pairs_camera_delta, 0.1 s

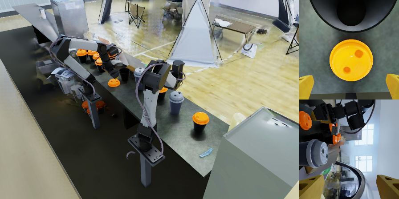R 25 -187 1252, -76 -40 51, 2 -80 -60, 64. L -268 -176 1489, 19 67 72, 61 49 -62, 93. Camera 852, 0 -79 -62

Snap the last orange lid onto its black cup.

R: position x=+0 y=+0 z=+0 rotation rx=-0.1 ry=+0.0 rz=+0.0 grip=+1 | L: position x=+1 y=+7 z=+5 rotation rx=+0.0 ry=-0.1 rz=-0.1 grip=+1
